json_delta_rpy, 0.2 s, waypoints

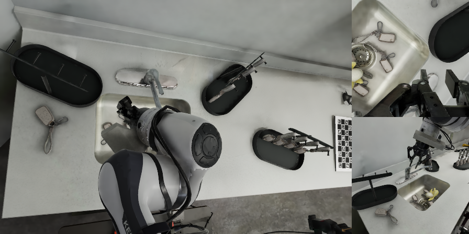R 547 110 379, 29 25 -93, 73 57 38, 31. Camera 441 204 1018, 15 -36 -92, -4 -93 36

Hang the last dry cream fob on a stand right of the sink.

{"arm": {"position": {"x": -14.0, "y": 130.8, "z": -60.0}, "rotation": {"roll": -14.4, "pitch": 6.0, "yaw": 27.4}}}
